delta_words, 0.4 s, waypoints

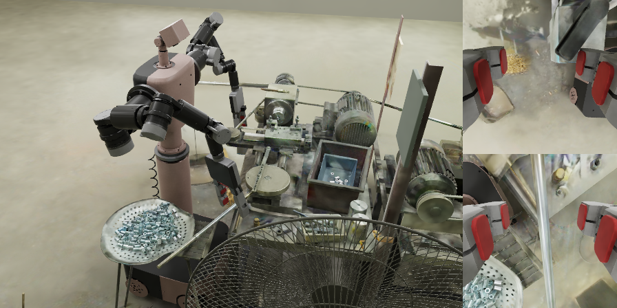R 14 1189 1337, 23 97 2, 65 -14 -75, 106. L 63 1339 2193, 15 98 -11, -30 -6 -95, 106. Camera 1318, 0 56 83, 100 0 0

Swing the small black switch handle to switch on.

R right 0 L right 2 up 1 away 4 tipaway 1 cw 1 close 1
